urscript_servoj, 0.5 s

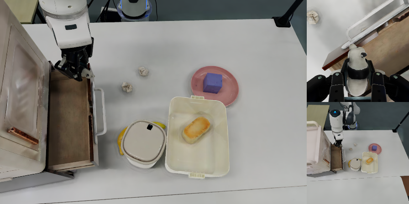R joints -12 19 7 -80 -9 109 -71, 697 -105 247, 13 -12 -98, 91 -37 16, 35. Camera 1023 96 746, -43 2 -90, -1 100 3
servoj([-0.2137, 0.3369, 0.1246, -1.4041, -0.1498, 1.8951, -1.2354])
rq_move(154)

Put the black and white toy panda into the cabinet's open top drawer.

servoj([-0.2602, 0.3812, 0.1195, -1.3915, -0.1337, 1.9646, -1.3421])
rq_move(254)
